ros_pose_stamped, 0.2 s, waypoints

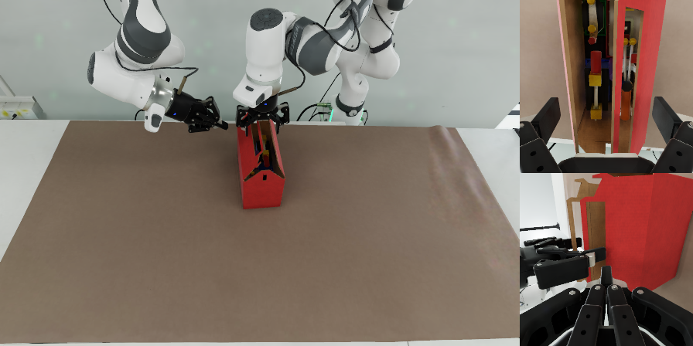R 431 -115 276, -8 82 -57, 5 -57 -82, 1. L 419 -5 233, -1 2 -100, 10 -99 -2, 88. Camera 1059 -56 891, -60 5 -80, 3 100 4
right_pose: {position: {x: 0.4308, y: -0.1145, z: 0.2763}, orientation: {x: -0.886, y: -0.039, z: 0.024, w: 0.461}}
right_gripper: {position: 0.0006}
left_pose: {position: {x: 0.4189, y: -0.0046, z: 0.2329}, orientation: {x: -0.999, y: -0.050, z: 0.005, w: 0.008}}
left_gripper: {position: 0.0878}

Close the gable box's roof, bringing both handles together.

right_pose: {position: {x: 0.4307, y: -0.1147, z: 0.2760}, orientation: {x: -0.887, y: -0.039, z: 0.024, w: 0.460}}
right_gripper: {position: 0.0004}
left_pose: {position: {x: 0.4176, y: -0.0022, z: 0.2077}, orientation: {x: -0.999, y: -0.046, z: 0.000, w: 0.000}}
left_gripper: {position: 0.0822}
